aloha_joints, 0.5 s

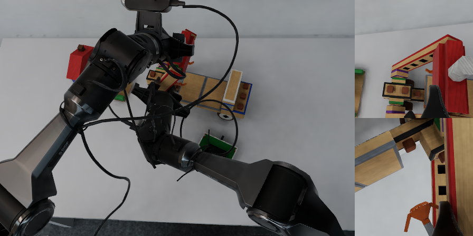R joints 60 125 -96 -73 55 -47, 408 74 156, 89 -1 -46, 25 85 46, 31. L joints -37 100 -105 16 57 -30, 419 51 312, 66 -22 -72, -23 -97 9, 48. Camera 1 -6 849, 41 6 -91, 1 -100 -6
[-0.642, 1.746, -1.836, 0.273, 0.998, -0.531, 0.48, 1.053, 2.179, -1.677, -1.277, 0.953, -0.818, 0.31]

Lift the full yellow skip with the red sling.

[-0.688, 1.782, -1.808, 0.355, 0.951, -0.523, 0.48, 1.053, 2.179, -1.677, -1.277, 0.953, -0.818, 0.00]
